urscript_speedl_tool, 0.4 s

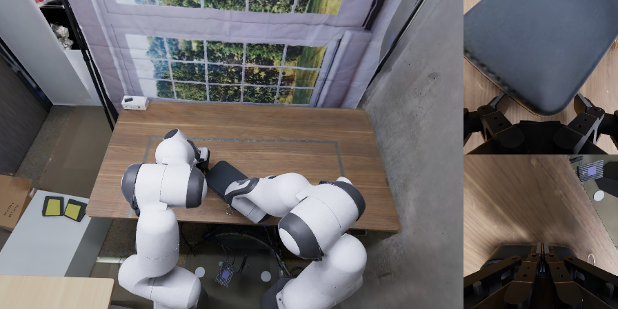R 94 1200 493, -22 96 19, -64 1 -77, 1. L -110 1205 615, 40 90 -17, -5 -17 -98, 85. Camera 1251, 1 85 53, 100 -1 0

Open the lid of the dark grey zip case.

speedl(in_tool([0.001, 0.003, 0.001, 0.00, 0.00, -0.01]), a=5) # right
rq_move(255) # right
speedl(in_tool([0.008, 0.007, -0.001, -0.10, 0.02, -0.17]), a=5) # left
rq_move(0) # left
